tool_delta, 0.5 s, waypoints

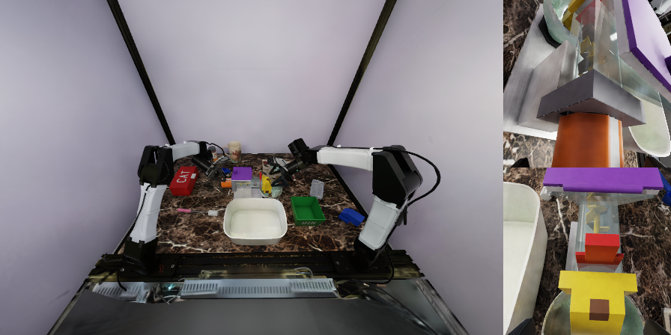R 101 494 491, -78 62 -1, -2 -1 100, 77. L -140 522 513, 81 44 -39, 4 -71 -70, 80. Camera 643, 0 65 76, 100 0 0

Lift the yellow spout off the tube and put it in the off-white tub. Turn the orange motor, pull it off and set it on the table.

R489506524497496504499 L494502514494491504499
